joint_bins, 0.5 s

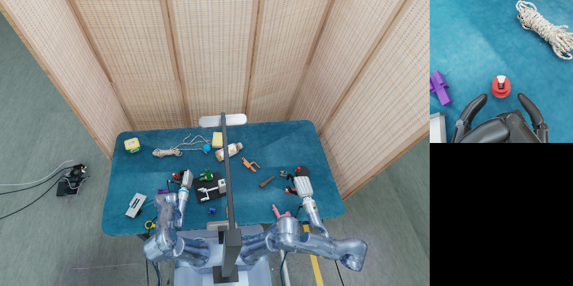R joints -17 -75 36 -91 -116 61 9, 320 -364 194, 36 72 -59, 85 0 52, 30, tips -31 98 112, -51 121 134, -52 87 95, -55 85 65, -70 83 53. L joints -71 -119 32 -65 12 95 79, 465 235 62, 43 55 -72, 80 -60 2, 41, tips 23 97 120, 45 126 140, 38 76 82, 48 74 63, 62 70 51. Camera -181 36 1406, 54 -2 -84, -6 -100 -1

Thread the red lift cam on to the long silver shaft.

128 128 128 128 128 128 128 94 128 128 128 128 128 128 128 128 128 128 128 128 128 128 128 141 128 122 142 143 119 136 127 128 128 128 128 128 128 128 128 128 128 128 128 128 128 128
